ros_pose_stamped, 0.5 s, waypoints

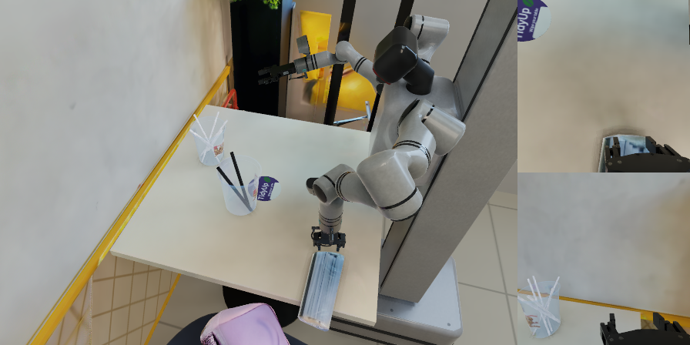R 510 -326 199, 92 26 -30, 27 -96 -1, 64. L 139 292 66, -8 -19 -98, -98 -15 11, 47. Camera 166 910 963, 20 -67 -71, -96 -28 0
right_pose: {position: {x: 0.5105, y: -0.3256, z: 0.1985}, orientation: {x: -0.799, y: -0.107, z: -0.585, w: 0.087}}
right_gripper: {position: 0.0642}
left_pose: {position: {x: 0.1387, y: 0.2922, z: 0.0662}, orientation: {x: 0.759, y: -0.643, z: 0.031, w: 0.098}}
left_gripper: {position: 0.0469}

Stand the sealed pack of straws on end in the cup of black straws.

left_pose: {position: {x: 0.1049, y: 0.3734, z: 0.0663}, orientation: {x: 0.756, y: -0.645, z: 0.109, w: -0.014}}
left_gripper: {position: 0.0577}
